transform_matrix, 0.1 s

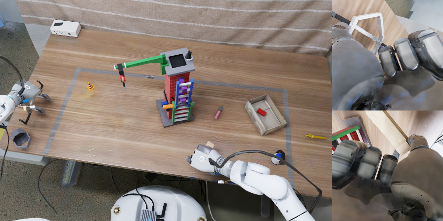R 381 -151 70, 41 -5 -91, -48 -86 -16, 27, tips -49 -144 233, -47 -181 234, -20 -143 134, 1 -143 131, 21 -149 124. L 568 598 66, 7 52 -85, 100 -5 6, 69, tips -73 127 220, -76 212 220, -32 149 122, -11 151 120, 9 156 112. Camera 32 -62 1116, 47 6 -88, 12 -99 0
right matrix: 0.779 -0.478 0.406 0.381 -0.502 -0.863 -0.054 -0.151 0.376 -0.162 -0.913 0.070; gripper: 0.027; thumb: -0.049 -0.144 0.233; index: -0.047 -0.181 0.234; middle: -0.020 -0.143 0.134; ring: 0.001 -0.143 0.131; little: 0.021 -0.149 0.124
left matrix: 0.010 0.997 0.073 0.568 0.852 -0.047 0.522 0.598 0.524 0.057 -0.850 0.066; gripper: 0.069; thumb: -0.073 0.127 0.220; index: -0.076 0.212 0.220; middle: -0.032 0.149 0.122; ring: -0.011 0.151 0.120; little: 0.009 0.156 0.112

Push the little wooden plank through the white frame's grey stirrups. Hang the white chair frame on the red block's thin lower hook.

right matrix: 0.765 -0.443 0.467 0.362 -0.503 -0.864 0.003 -0.123 0.403 -0.237 -0.884 0.084; gripper: 0.000; middle: -0.020 -0.142 0.135
left matrix: 0.054 0.990 0.130 0.560 0.854 -0.113 0.508 0.567 0.517 0.083 -0.852 0.081; gripper: 0.025; index: -0.075 0.212 0.220
